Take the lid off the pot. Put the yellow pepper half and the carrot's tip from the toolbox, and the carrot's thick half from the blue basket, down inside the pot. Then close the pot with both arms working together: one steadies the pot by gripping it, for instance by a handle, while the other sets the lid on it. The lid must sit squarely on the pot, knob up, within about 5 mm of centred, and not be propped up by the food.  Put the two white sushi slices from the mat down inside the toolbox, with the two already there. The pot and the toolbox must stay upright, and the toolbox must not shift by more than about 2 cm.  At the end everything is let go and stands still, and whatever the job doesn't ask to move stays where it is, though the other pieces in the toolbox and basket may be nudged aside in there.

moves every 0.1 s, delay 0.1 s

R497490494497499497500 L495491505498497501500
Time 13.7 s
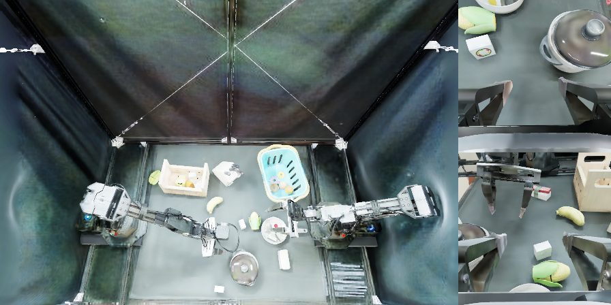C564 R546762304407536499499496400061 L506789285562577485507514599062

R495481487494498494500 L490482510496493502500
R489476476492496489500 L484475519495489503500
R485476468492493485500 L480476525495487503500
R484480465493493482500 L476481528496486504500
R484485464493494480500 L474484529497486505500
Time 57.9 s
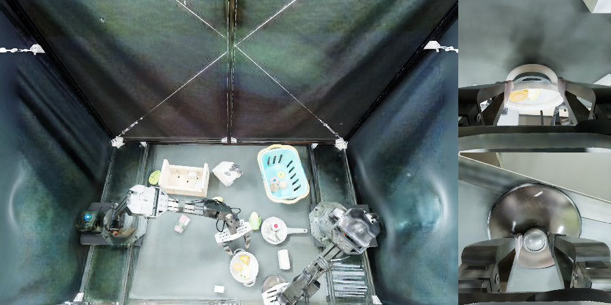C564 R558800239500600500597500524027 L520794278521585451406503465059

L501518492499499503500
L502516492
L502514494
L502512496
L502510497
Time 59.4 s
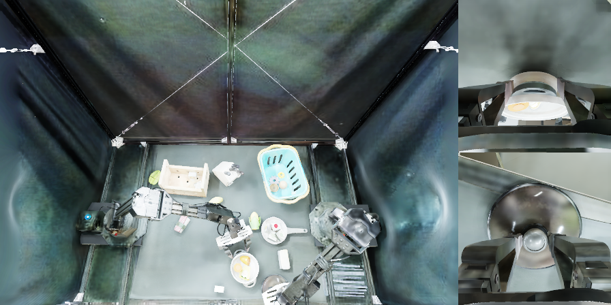C564 R558800239500600500597500524027 L521799275519585451407500464058

L500500501500500500493
L500500501500500500493
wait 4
R500488500
R500477500 L500501500
R495465501
R489457500498500503490
R481457503497500503490
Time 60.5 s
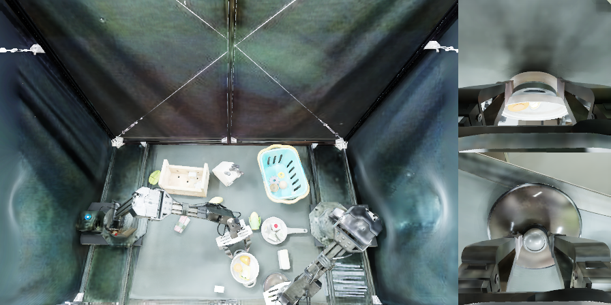C564 R559795241502600502597498524027 L521799275519585451407500464058

R475459508497500503490
R470463513497501503490
R468466515498502503490
R466469514497502504490
R466472515497501504490
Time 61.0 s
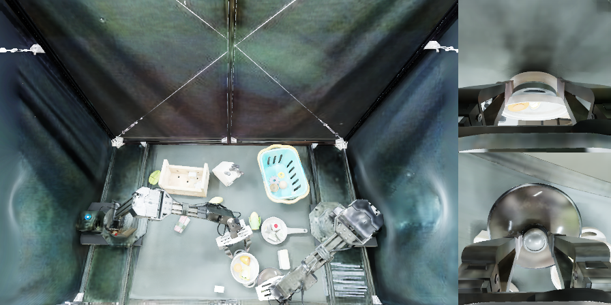C564 R549782247501600502597498525027 L521799275519585451407500464058

R464477517498501503490
R463481518498501503490
R462488518498501503490
R463493518498502502490
R474495511
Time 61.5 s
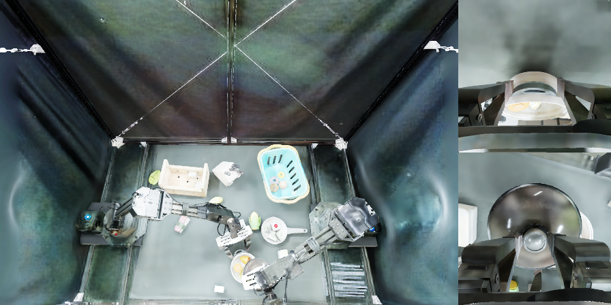C564 R537777255499600500597501525027 L521799275519585451407500464058

R477498509
R478501507
R478501508
R481499507499501503490
R486501504499501503490
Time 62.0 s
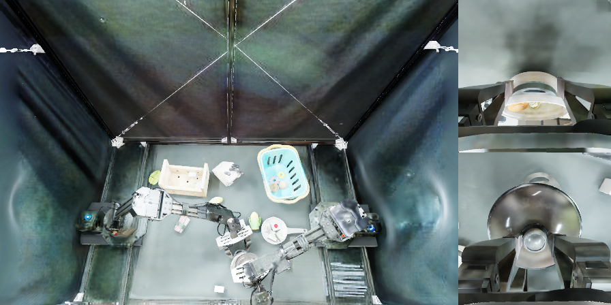C564 R529779260500600500597500524027 L521799275519585451407500464058

R490502500
R491503500
R492503501
R493504502
R494504502
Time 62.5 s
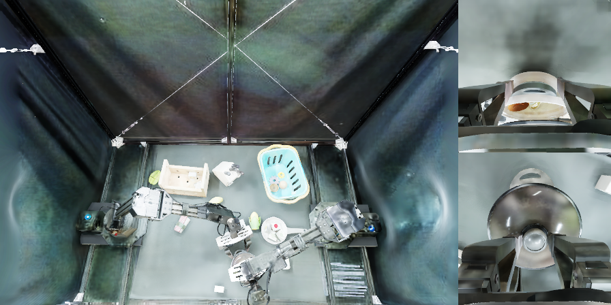C564 R526782260498600500597502524027 L521799275519585451407500464058

R495505503
R496502502
R498500502
R497498502
R497498502
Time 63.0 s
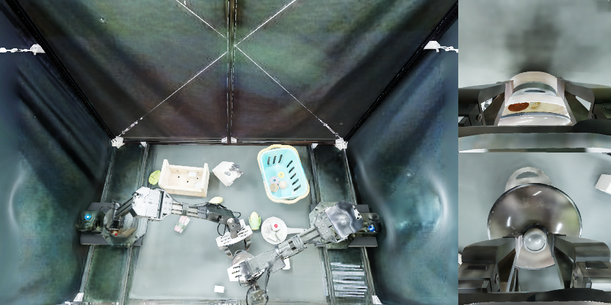C564 R526784260498600499597502524027 L521799275519585451407500464058

R497498502
R497498502
R498498502
R499498501
R499498500
R499498500
R499498500
R499498500
R500498499
R499498499
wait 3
R501501500
R501503500500500499490
R501504500
R502506499500500498490
R502508501
R503509500501500497490
R502510500501500497490
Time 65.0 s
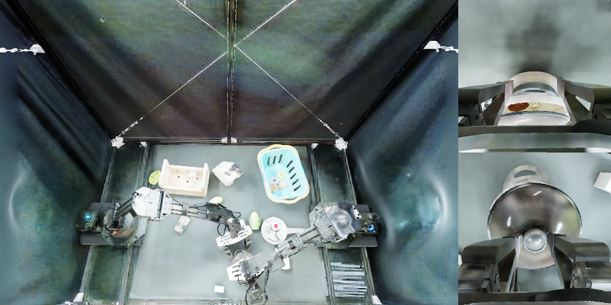C564 R525784261498600499597502524027 L521799275519585451407500464058

R502511500501500497490
R501508500
R501506500
R501505500
R501505500
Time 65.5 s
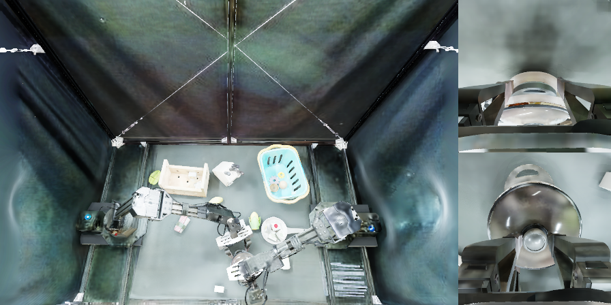C564 R526786261500600500597500524027 L521799275519585451407500464057

R501505500
R501504500
R501504500
R501504500
R500503499
R500503499
R500503500
R500497499500500501490
R498490499499500502490
R499491499
R499491499
R499493498
R500496498
R500495498
R501496498
R501496498
R500495498
R500495499
R501495498
R501495498
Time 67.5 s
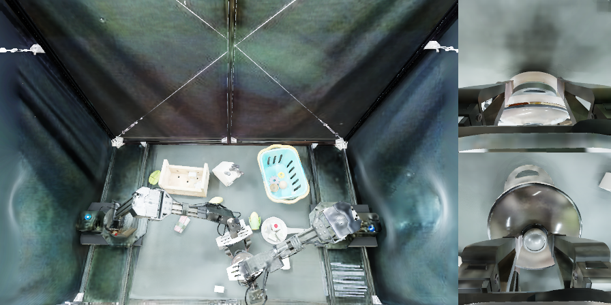C564 R526786261499600500597501524027 L521799275519585451407500464057

R501496499
hold
hold
R501501500501500499490
R501503500
R501505499
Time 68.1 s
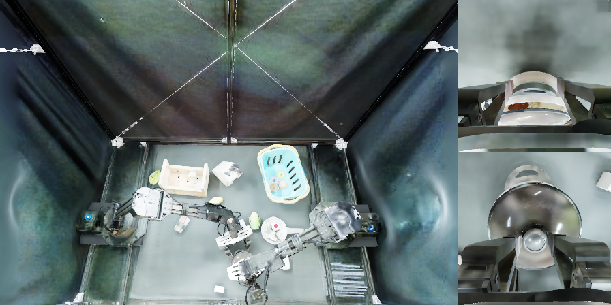C564 R526785261498600499597502523027 L521799275519585451407500464057

R501506499501500498490
R501508500
R501509499
R500509499
R501508499
R501508499
R501507499
R501507499
R501505499
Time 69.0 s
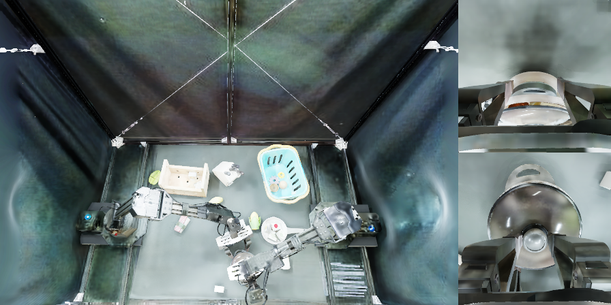C564 R526786261499600500597501523027 L521799275519585451407500464057

R500503499
R500503499
R500504499
R500503500
R500503499
R499497499499500500490
R498490498499500502490
R498491498
R497491499
R498493498
R497495498
R498495498
R498494498
R498495498
R498495498
R498495498
R499495499
R499495499
R499497500
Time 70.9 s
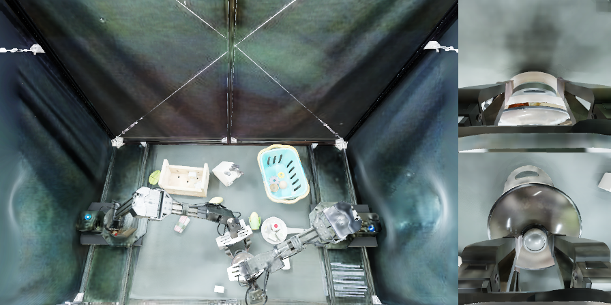C564 R526786260498600500597502523027 L521799275519585451407500464057

hold
R500500500500500499490
R501502500
R500504501500500498490
R500505501
R500506501
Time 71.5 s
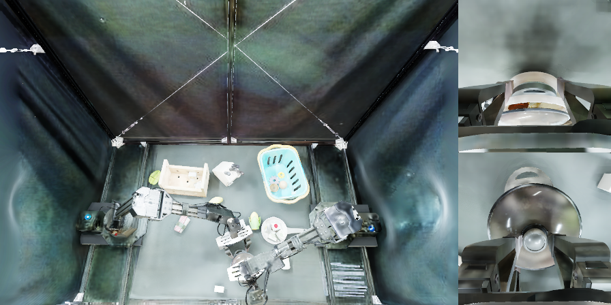C564 R526785260499600499597501523027 L521799275519585451407500464057

R500508502501500498490
R500508502
R500508501
R499507502
R500507501
R499507501
R499507502
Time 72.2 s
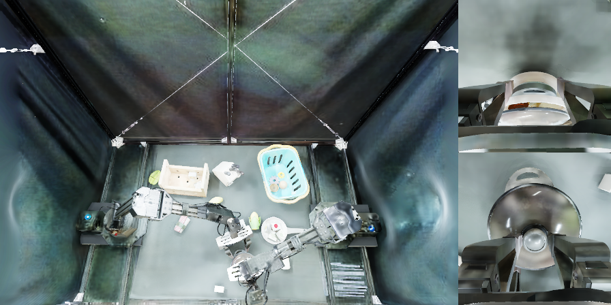C564 R526786260500600500597501523027 L521799275519585451407500464057

R500504501
R500503501
R500501501 L501498500
L501497500
L501497499
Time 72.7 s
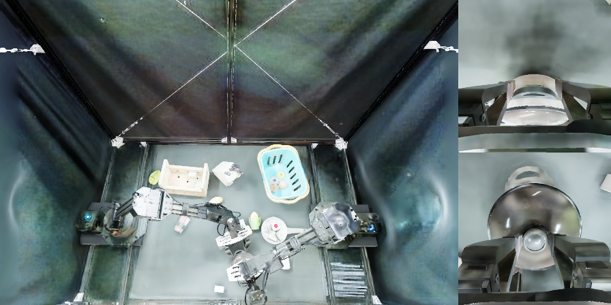C564 R526787260500600500597500523027 L521800275519585451407500464053

L502497500
L501497500
L501497500
L501497500
L501497500
L501497500
L501497500
L501497500
L501498500
L501498500
L501498499
L501498500
L501498499
L501498499
R500500501500500500515 L501498500
R500501501500500500515 L501498500
R500500500500500500513 L501498500
hold
R500488500 L500500500500501500509
R501476500 L501500500500500500509
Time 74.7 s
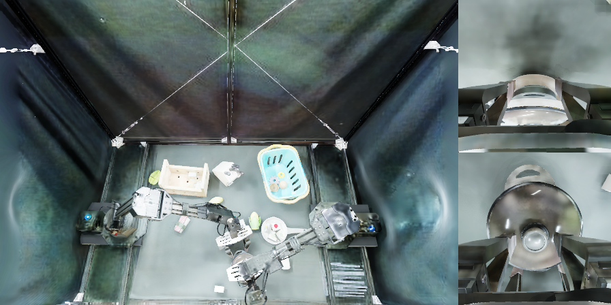C564 R526787260501600500597499523041 L521799275519585451407500464053

R510470501 L498492509500500500506
R518466501 L494485518
R528470502 L493483521504506497500
R535477501 L492487524507510496500
R538482500 L491491520509515495500
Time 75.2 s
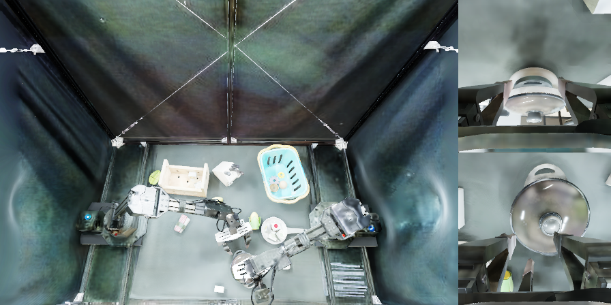C564 R533778262501600501597499523041 L520793279520585452405504469060

R539484500 L493492518510517495500
R540488501 L497490518511517494500
R540490501 L499490519511517494500
R540493500 L501489518511518494500
R541496500 L502489519511518495500
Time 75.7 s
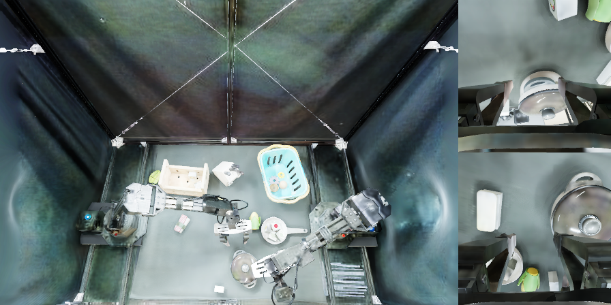C564 R549772263501600500597499523041 L518789285516590460401515496060

R539498500 L503488518511519495500
R537499500 L503488519511519496500
R523499500 L504490519510519497500
R512501500 L505491518510519497500
R505501500 L506495519510518498495
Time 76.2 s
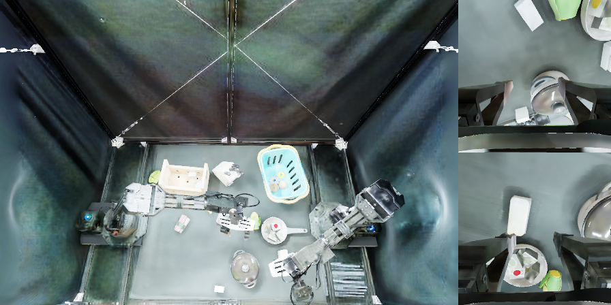C564 R562771263500600500597500523041 L519780291512595471408522532060

R503501499 L506499519510519499495
R503501499 L507501519510519499500
R503501499 L507502520510519500500
R502501499 L508503521510519500500
L508505521510519501500
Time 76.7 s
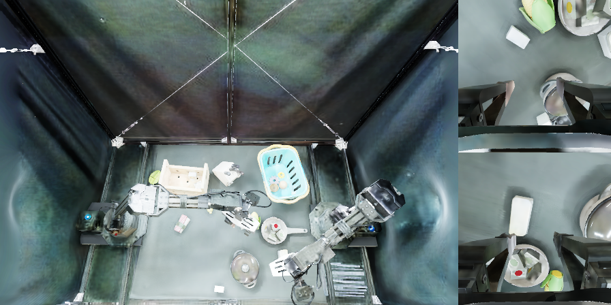C564 R563771263501600500597499523041 L522777297510597480422520559056

L509507522510519501500
L509508522509519502500
L509510522509519502500
L509511522509520502500
L509514521509520502500
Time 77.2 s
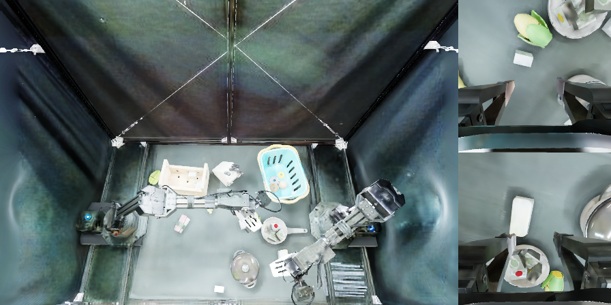C564 R563771263501600500597499523041 L526776305505599492448510585056

L508516518508518503500
L505515513506512503500
L502515509504506502500
L501516506503503502500
L501517505502502502500
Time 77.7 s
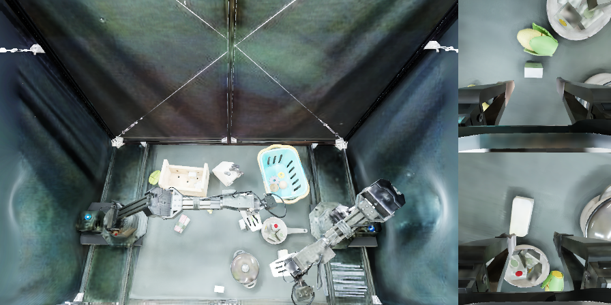C564 R563771263501600500597499523041 L529779309504600498463503593056

L500518504502502502500
L499518504502502502500
L498520503502503502500
L497518503501502503500
L498514503501501503500
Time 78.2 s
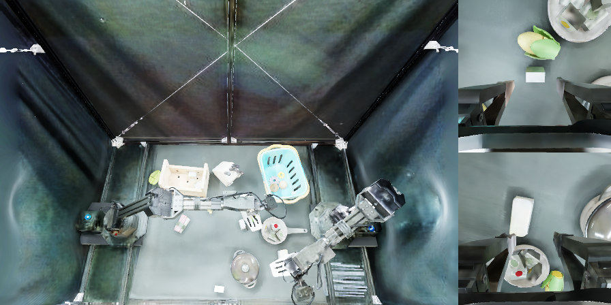C564 R563771263501600500597499523041 L529782309504600499465502594056

L498512503
L498511502
L499509503
L499510503
L499507502
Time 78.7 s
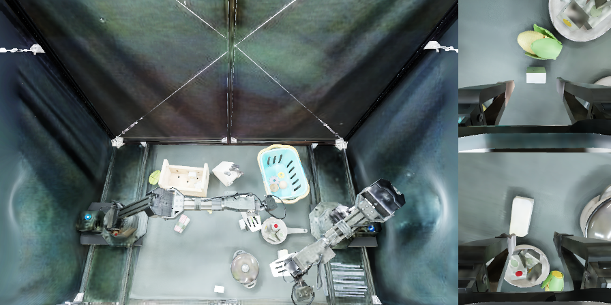C564 R563771263501600500597499523041 L529784309502600499466501594056

L499504501
hold
hold
hold
hold
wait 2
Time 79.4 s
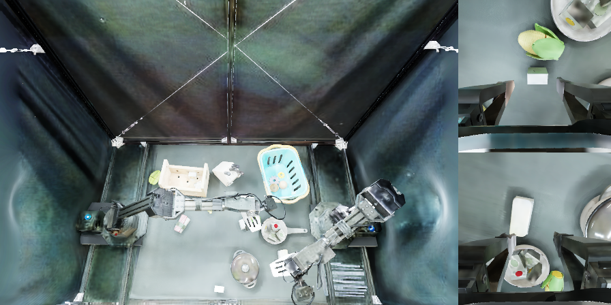C564 R563771263501600500597499523041 L529786310502600500466501594056

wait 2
L496508496
L493516491
L493518491
L495513490
L498507492
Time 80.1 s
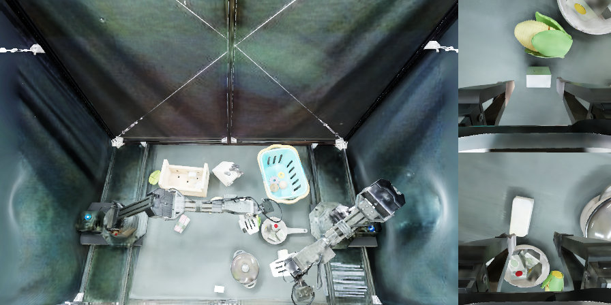C564 R563771263501600500597499523041 L526794308499600500466500594056

L500504495
L501502497
L502500498
L502498498
L502499497
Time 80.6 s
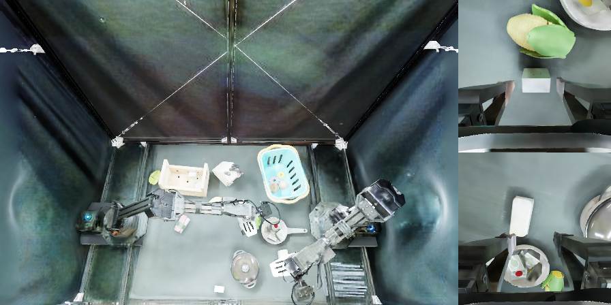C564 R563771263501600500597499523041 L525799307500600500467500594056

L502501498
L501504498
L500505498
L500503498
L499502498
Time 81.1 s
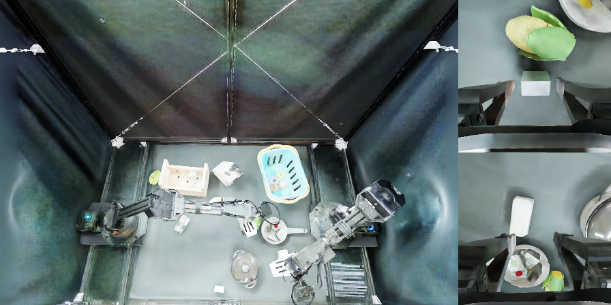C564 R563771263501600500597499523041 L526800307502600500467501594056

L500501498
L500501498
L500501498
L500500497
L500501498
L500500497
hold
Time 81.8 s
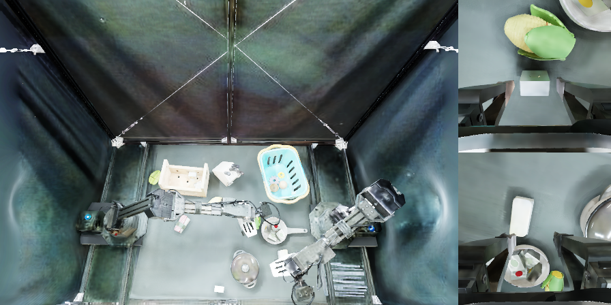C564 R563771263501600500597499523041 L526800307501600500466501594056

hold
hold
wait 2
L500500501500500500460
L500500500500501500460
L500500500500501500460
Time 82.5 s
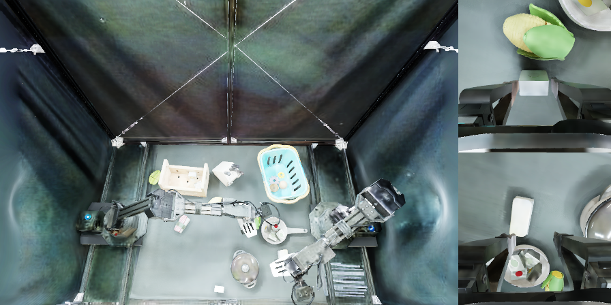C564 R563771263501600500597499523041 L526801307501600500466500594040

L500500501500500500464
L500500500500500500464
L500501500500500500464
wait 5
L499488500
L497477501500498500490
L490466503500496499490
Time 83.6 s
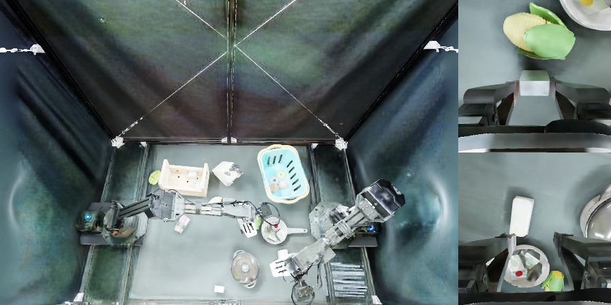C564 R563771263501600500597499523041 L525800307500600500466500594037

L487456505500494498490
L479458509500494498490
L473464511500493499490
L469470514500493499490
L467473516500492499490
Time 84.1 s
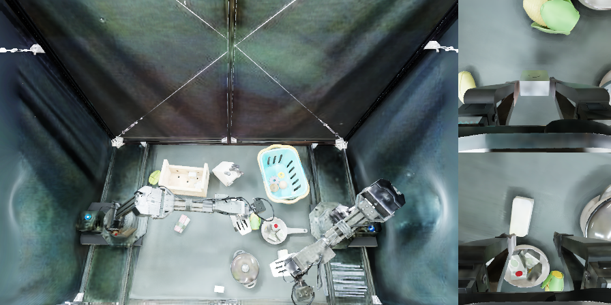C564 R563771263501600500597499523041 L516788308499600500460499592037

L466476517500492499490
L466478517501492499490
L465480517501493499490
L465482517500493499490
L465483520500492499490
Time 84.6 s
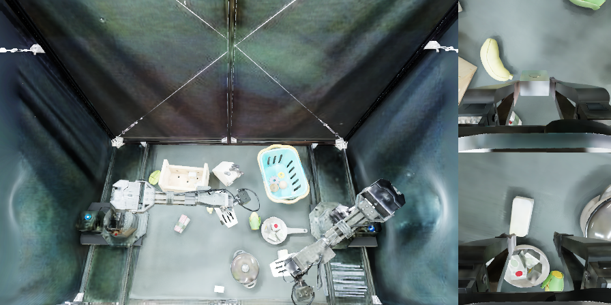C564 R563771263501600500597499523041 L501780313498600501452499588037

L465485522500492500490
L466486523500492500490
L467486523501492500490
L468487526501492500490
L468488527501493500490
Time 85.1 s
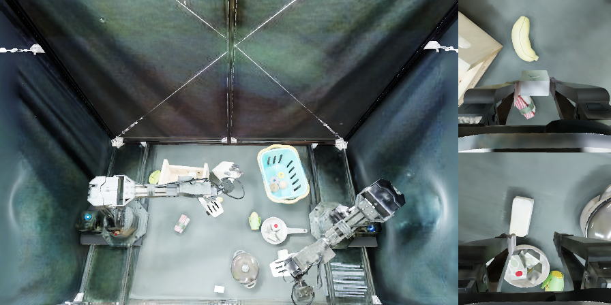C564 R563771263501600500597499523041 L486774321498600501443498582037

L469490530500493501490
L470491530500493501490
L472491531500493501490
L473492532501493501490
L474494533500493501490
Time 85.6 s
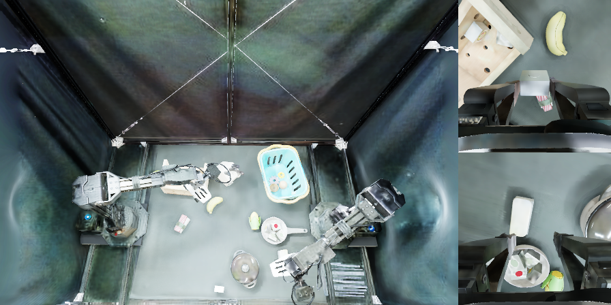C564 R563771263501600500597499523041 L474769334498600501435498576037

L475496535500493501490
L475499536500493501490
L475502535500493502490
L477510533500494501490
L478516531500494501490
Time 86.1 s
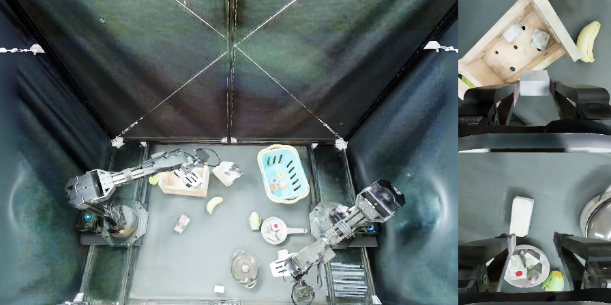C564 R563771263501600500597499523041 L464768348497600501428497570037

L482526526501493501490
L486533520500493502490
L492539513500495502490
L495541508499496502490
L497530504499497501490
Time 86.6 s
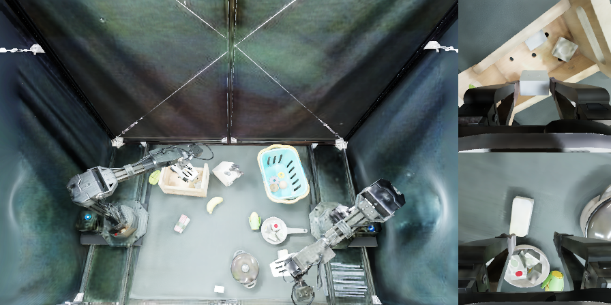C564 R563771263501600500597499523041 L459779357497600503423496564037

L497526503
L497525502
L497524503
L496521502
L496519503
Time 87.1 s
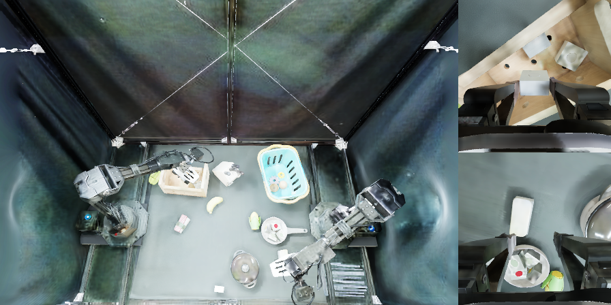C564 R563771263501600500597499523041 L459789358497600502423496564037

L496516502
L496514502
L496514502
L495514502
L495513502
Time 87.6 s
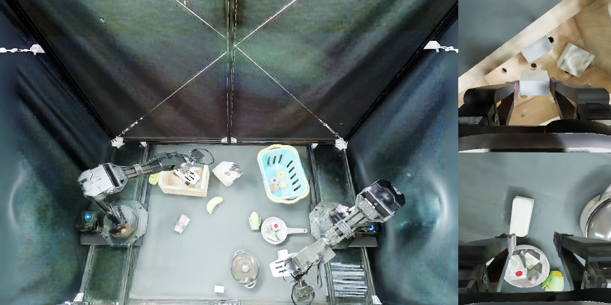C564 R563771263501600500597499523041 L459794358497600503423496564037

L496511502
L496508501
L496506500
L496505500
L496505500
L496505501
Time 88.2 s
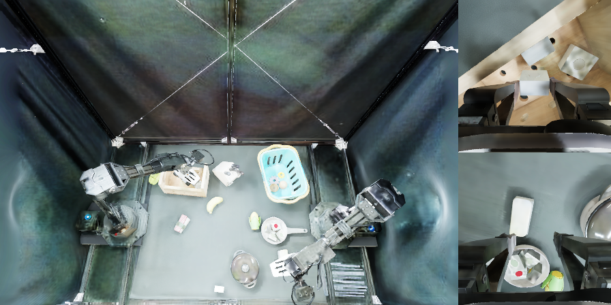C564 R563771263501600500597499523041 L459796358497600502423496563037

L496504501
L498502501
hold
hold
hold
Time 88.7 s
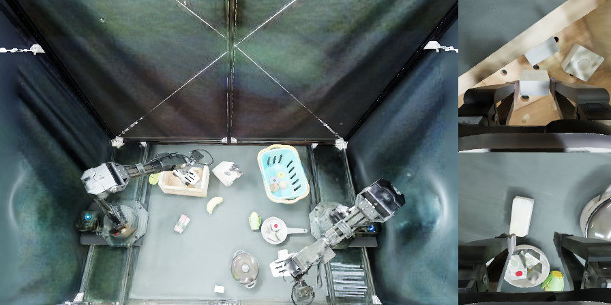C564 R563771263501600500597499523041 L458797358496600502422496562037

hold
L500500500500500500514
L500500500500500500513
L500487500500500500511
L500475499
L501462499
L505455500
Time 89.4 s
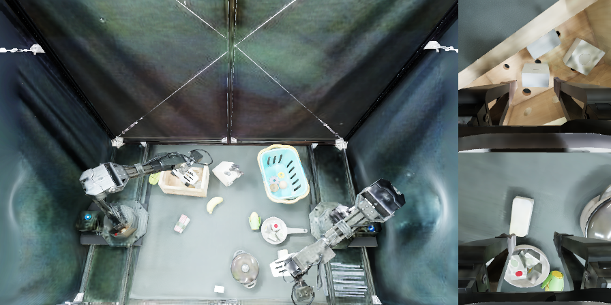C564 R563771263501600500597499523041 L456793357493600500422495562048

L506454496502502498500
L508455493501505497500
L512461482501507497500
L516467474501510498500
L518474466500511498500
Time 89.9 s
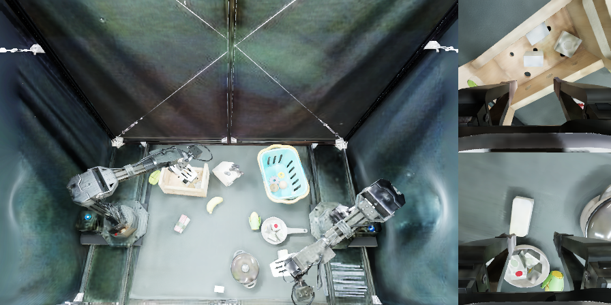C564 R563771263501600500597499523041 L457777354494600501424495565048

L519479463500511497500
L520484462500510497500
L520486462500510497500
L520488461500510497500
L520489461500510497500
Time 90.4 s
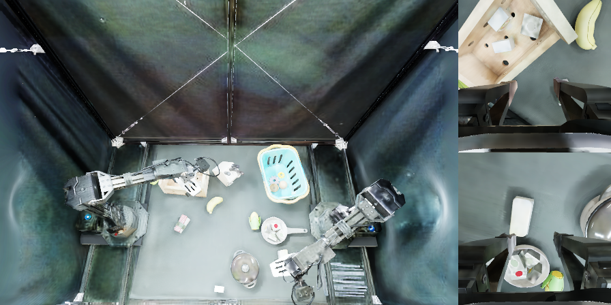C564 R563771263501600500597499523041 L464772338494600501435496576048

L520491460500510497500
L519492461500510498500
L519493460500510498496
L519495460499510498500
L519496459499510498500
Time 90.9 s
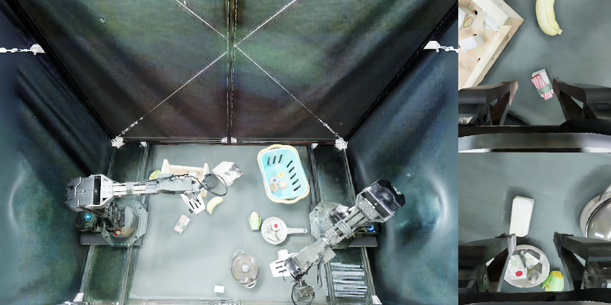C564 R563771263501600500597499523041 L471770322496600501446497584046

L518496459499510498500
L518496459499510499500
L519496458499510499500
L518495459500510498500
L518495458500510498500
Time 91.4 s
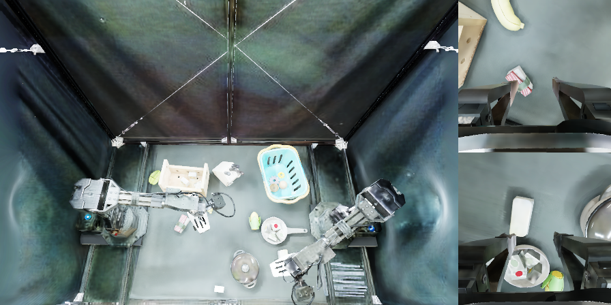C564 R563771263501600500597499523041 L477770305496600501458498591045

L518496458499510498500
L517496458499510498500
L516496458499510498500
L516495458499510498500
L516495457499510499495
